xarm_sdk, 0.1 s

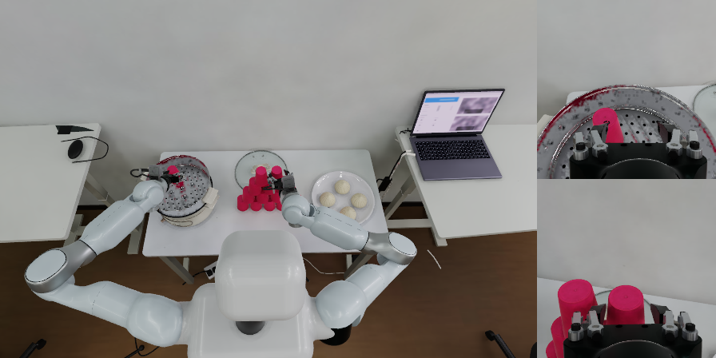R 588 -101 320, 83 16 -54, 19 -98 0, 61. L 630 340 283, 73 -7 -68, -8 -100 1, 61. Camera -93 -48 1414, 51 -1 -86, -3 -100 -1
right.set_servo_cartesian([588.3, -101.2, 320.4, -179.8, -57.6, 10.6])
right.set_gripper_position(621)
left.set_servo_cartesian([630.4, 340.1, 283.0, 179.1, -46.9, -4.1])
left.set_gripper_position(625)

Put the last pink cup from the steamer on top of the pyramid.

right.set_servo_cartesian([566.6, -112.8, 345.0, -179.5, -57.9, 10.5])
right.set_gripper_position(633)
left.set_servo_cartesian([637.8, 380.5, 268.6, 178.8, -46.7, -1.2])
left.set_gripper_position(632)
